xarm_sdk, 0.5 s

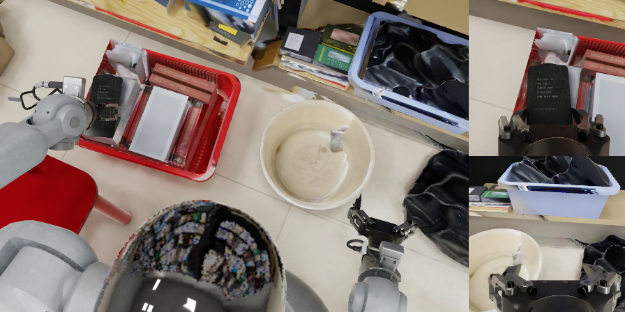R 421 -220 235, 80 10 -59, 13 -99 1, 97. L 390 462 177, 42 12 -90, 30 -95 1, 72. Camera 28 -35 1537, 26 11 -96, 39 -92 0
right.set_servo_cartesian([420.8, -219.5, 234.6, 178.7, -54.1, 8.5])
right.set_gripper_position(850)
left.set_servo_cartesian([389.8, 461.7, 177.2, 179.2, -25.6, 17.6])
left.set_gripper_position(633)

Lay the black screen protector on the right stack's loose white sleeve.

left.set_servo_cartesian([396.1, 425.1, 177.5, 179.1, -26.0, 12.9])
left.set_gripper_position(489)
